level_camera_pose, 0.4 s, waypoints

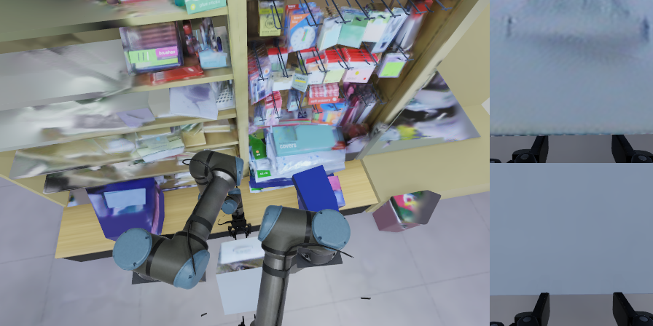R -14 1633 -102, -11 58 81, 99 0 13, 60. L -56 1568 301, 11 61 -78, -99 0 -14, 60. Camera 1804, -2 88 47, 100 2 0
R496908224489558581599500513060 L486892325511561422401500486060

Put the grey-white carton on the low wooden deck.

R498912222489557581599500513060 L486892326511560421401500486060
